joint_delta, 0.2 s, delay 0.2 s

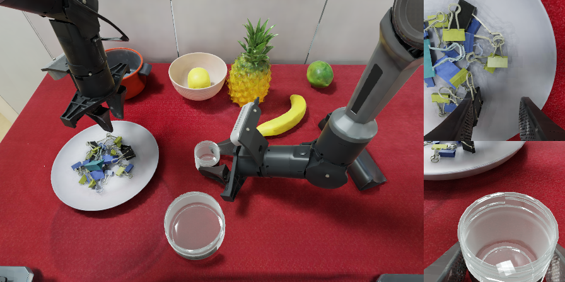R joints 29 131 -34 -41 -64 -3, 265 -8 26, 30 85 -44, 94 -33 -1, 51. L joints -19 111 -70 -1 57 -91, 314 189 94, -7 3 -100, 94 -32 -7, 31. Camera -2 -22 458, 59 2 -81, 2 -100 -1

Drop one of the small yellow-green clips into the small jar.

R500500500500500500496 L511544455493532406501
